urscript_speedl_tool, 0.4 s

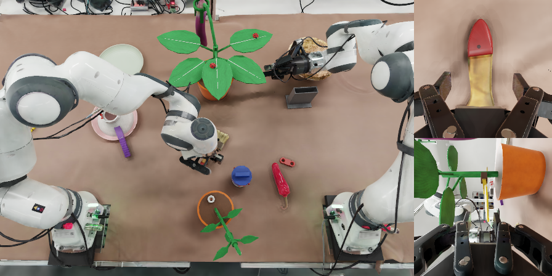R 236 890 620, -98 -1 -22, -1 100 -1, 36. L -10 1038 304, 2 100 3, -89 0 45, 74. Camera 1053, -1 94 35, 100 1 0

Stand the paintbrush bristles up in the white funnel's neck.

speedl(in_tool([0.000, 0.000, 0.000, 0.00, 0.00, 0.00]), a=5) # right
rq_move(149) # right
speedl(in_tool([0.000, 0.000, 0.000, 0.00, -0.01, -0.01]), a=5) # left
rq_move(34) # left
